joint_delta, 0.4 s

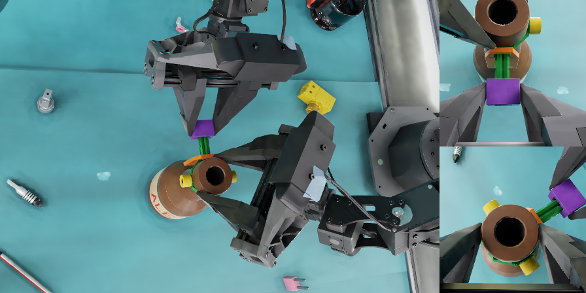R joints 17 2 23 -51 45 80, -36 -18 163, 37 61 -70, 86 -51 0, 43. L joints 21 32 -22 -42 95 109, 26 -13 154, -72 0 -70, -3 100 3, 25. Camera -114 199 696, 19 -38 -90, -9 -92 37

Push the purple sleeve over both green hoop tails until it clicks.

R502500500501500500457 L483493505512488482475
